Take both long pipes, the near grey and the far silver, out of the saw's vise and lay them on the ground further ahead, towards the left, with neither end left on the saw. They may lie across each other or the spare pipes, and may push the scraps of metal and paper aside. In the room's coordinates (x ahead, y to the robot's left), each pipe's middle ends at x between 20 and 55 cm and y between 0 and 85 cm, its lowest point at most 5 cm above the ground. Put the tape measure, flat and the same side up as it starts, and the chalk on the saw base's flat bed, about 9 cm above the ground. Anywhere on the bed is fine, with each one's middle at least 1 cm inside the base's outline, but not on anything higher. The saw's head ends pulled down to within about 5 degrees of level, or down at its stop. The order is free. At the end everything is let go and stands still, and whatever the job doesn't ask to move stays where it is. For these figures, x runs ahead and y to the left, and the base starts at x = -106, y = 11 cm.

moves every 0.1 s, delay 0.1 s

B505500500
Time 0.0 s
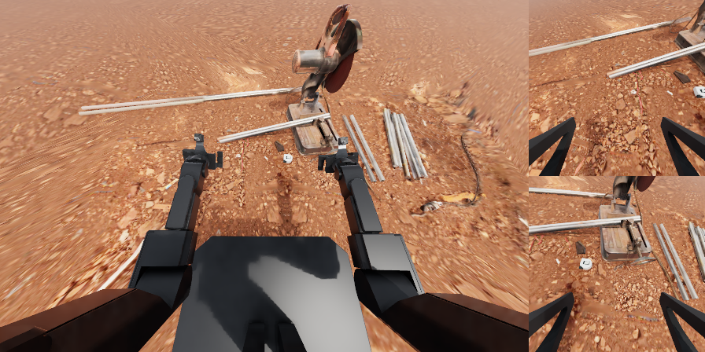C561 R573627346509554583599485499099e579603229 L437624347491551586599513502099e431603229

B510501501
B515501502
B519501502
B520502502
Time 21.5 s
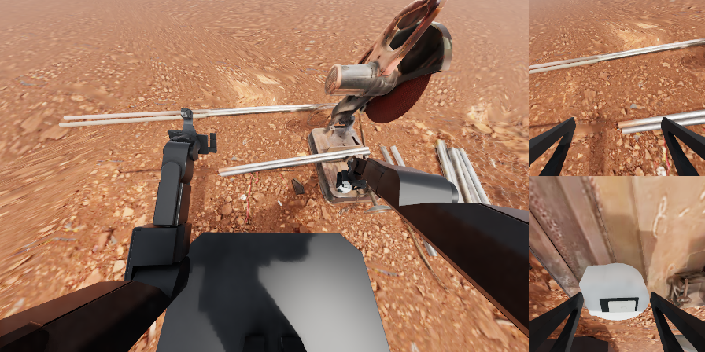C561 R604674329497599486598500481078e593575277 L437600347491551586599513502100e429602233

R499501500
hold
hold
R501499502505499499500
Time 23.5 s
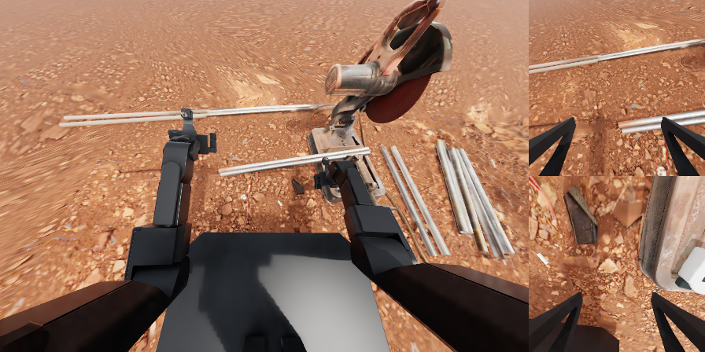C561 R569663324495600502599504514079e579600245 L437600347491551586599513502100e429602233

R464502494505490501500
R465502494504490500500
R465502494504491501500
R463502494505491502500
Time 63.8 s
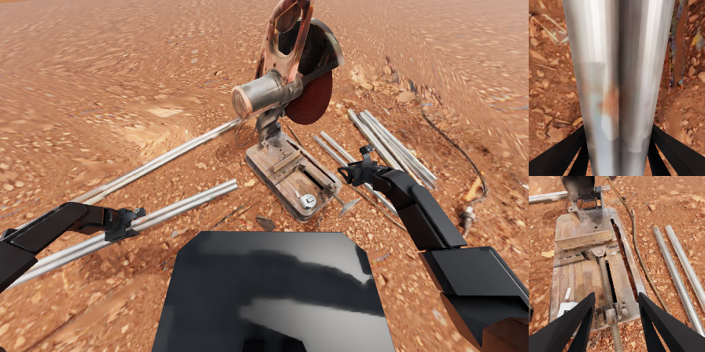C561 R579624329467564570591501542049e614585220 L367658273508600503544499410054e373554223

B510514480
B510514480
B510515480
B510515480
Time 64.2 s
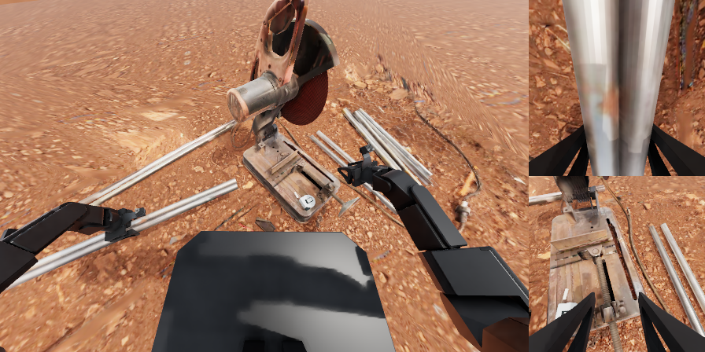C561 R579624329467564570591501542049e614585220 L367658273508600503544499410054e373554223

B510515480
B509514480
B509514480
B509514480
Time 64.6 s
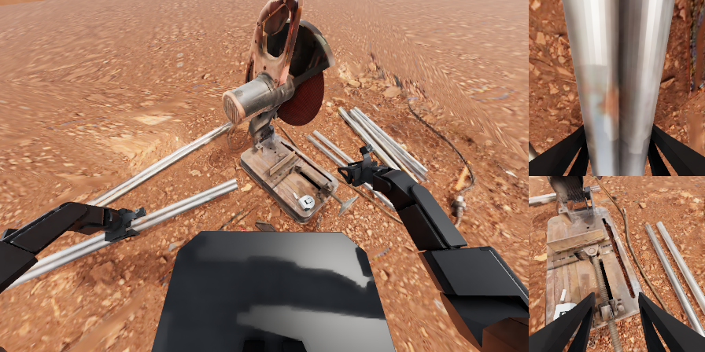C561 R579624329467564570591501542049e614585220 L367658273508600503544499410054e373554223

B510514480
B510514480
B510515480
B510515480
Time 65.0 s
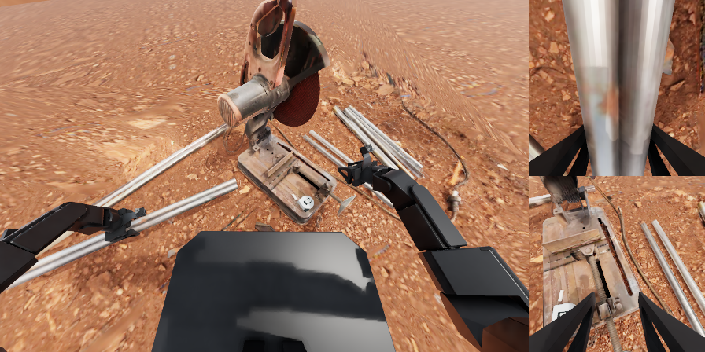C561 R579624329467564570591501542049e614585220 L367658273508600503544499410054e373554223

B510515479
B510515480
B510514480
B509514480
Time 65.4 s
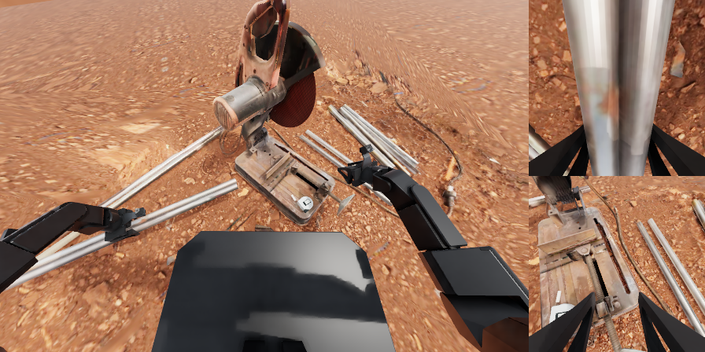C561 R579624329467564570591501542049e614585220 L367658273508600503544499410054e373554223

B507511485
B504507491
hold
hold
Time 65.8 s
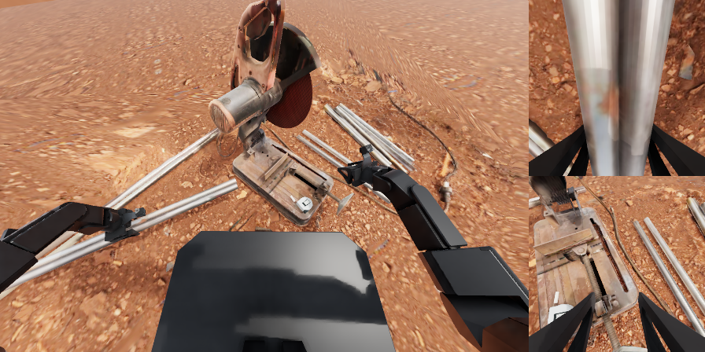C561 R579624329467564570591501542049e614585220 L367658273508600503544499410054e373554223

hold
hold
L500512499500500501490
L499523499499499502490
L502534497498498502490
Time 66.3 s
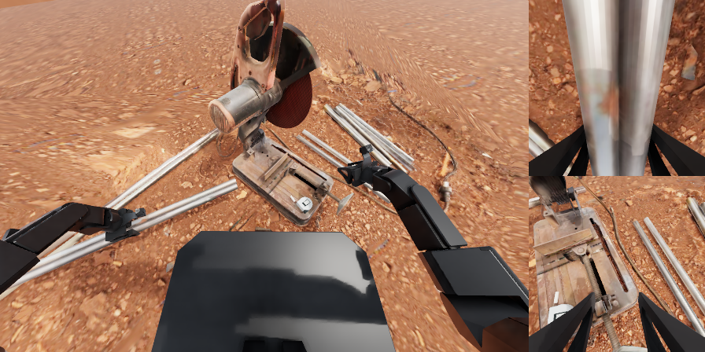C561 R579624329467564570591501542049e614585220 L367660273507600504544500410054e374556224

L502536495498497501490
L501536495497498501490
L498535496498498502490
L496521498498498503490
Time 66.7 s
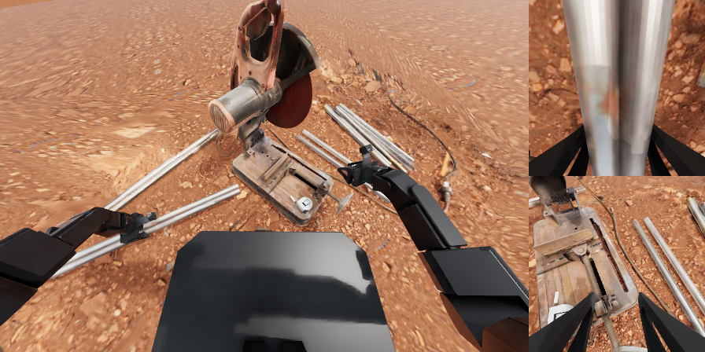C561 R579624329467564570591501542049e614585220 L368674273505600502546500411054e379564230

L496518496498498501490
L495519496
L498522497
L500515493497500502490
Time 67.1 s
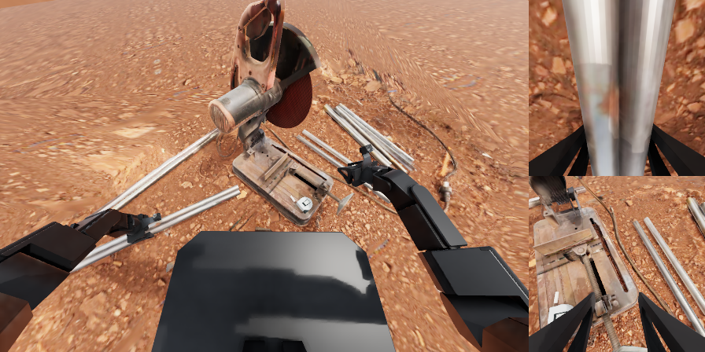C561 R579624329467564570591501542049e614585220 L367681274504600503547501412054e384569236

L499513493497500502490
L497511495
L496511496
L497510496
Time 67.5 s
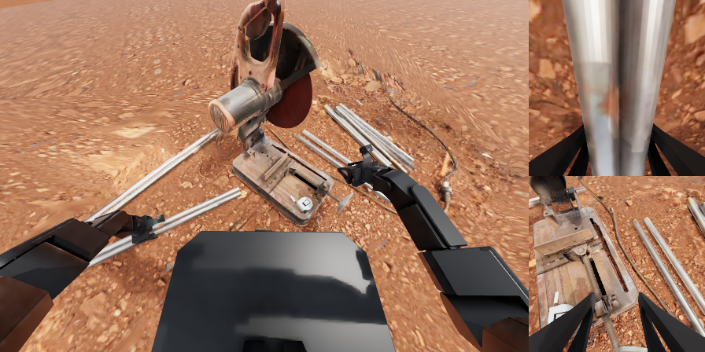C561 R579624329467564570591501542049e614585220 L368686273504600502548500412054e388573241

L498510494
L498509493
L497509493
L496508494
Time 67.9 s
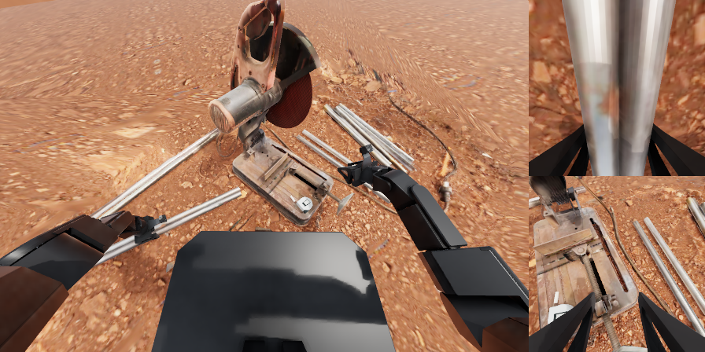C561 R579624329467564570591501542049e614585220 L368689274505600503548500412054e392575246

L496505494
L496502494
L495501493
L496501493
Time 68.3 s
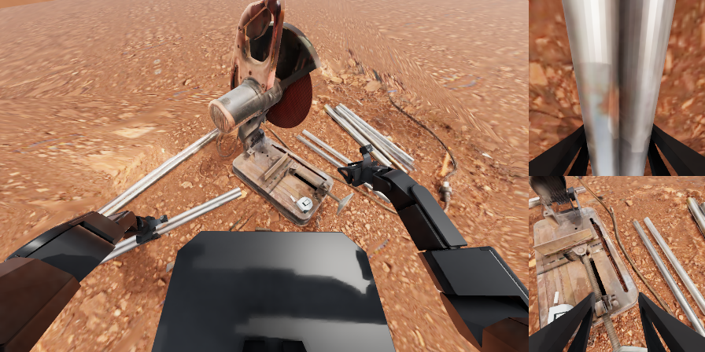C561 R579624329467564570591501542049e614585220 L368691274504600503549500413054e394576249

L497501495
L498501495
L499501496
L499500498
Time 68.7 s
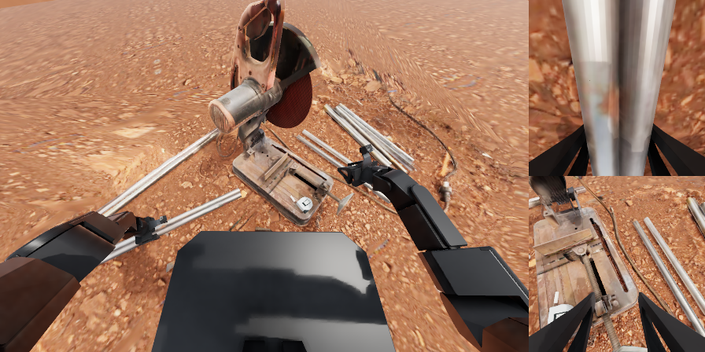C561 R579624329467564570591501542049e614585220 L367691273504600502548500412054e394576250

hold
hold
L499500498
hold
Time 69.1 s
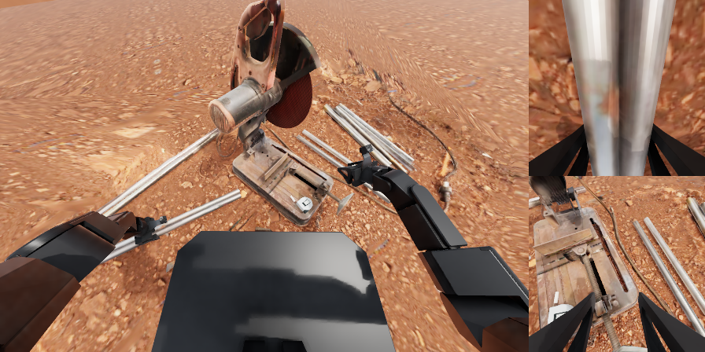C561 R579624329467564570591501542049e614585220 L367691273503600501548500412054e394576250

hold
L499500498
L499500498
hold
hold
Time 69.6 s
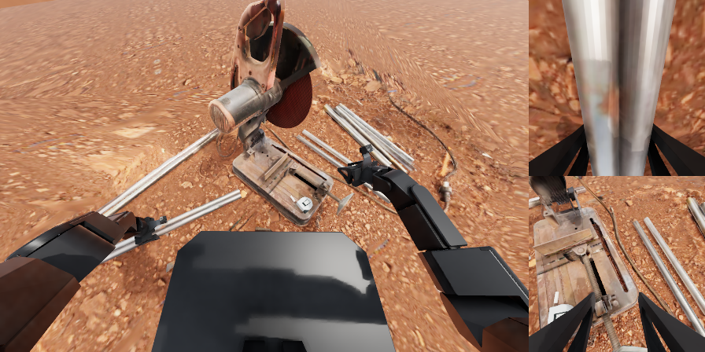C561 R579624329467564570591501542049e614585220 L367691273503600501548500412054e394576250

hold
hold
L498500499
L498500499
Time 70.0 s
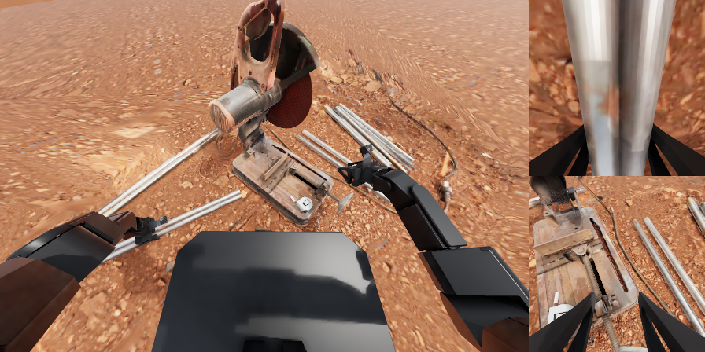C561 R579624329467564570591501542049e614585220 L367691272503600501547499412054e394576249

hold
L498499500
hold
hold
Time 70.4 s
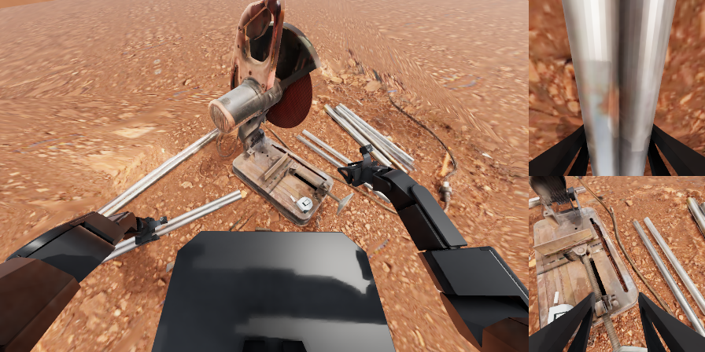C561 R579624329467564570591501542049e614585220 L367691272503600501547499412054e394576249

hold
hold
R500500500500500500526 L499500501500500500540
R500500500500500500526 L499500500500500500540
R500500500500500500514 L500500500500500500537
